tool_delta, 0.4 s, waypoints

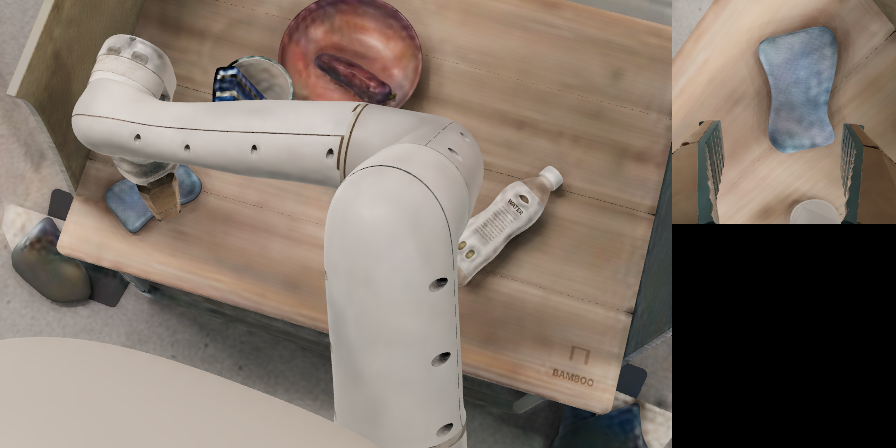R -243 1251 399, 0 100 0, -45 0 89, 98. Camera 1339, 0 96 26, 100 0 0

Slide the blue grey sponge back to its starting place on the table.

R467469467500500501552
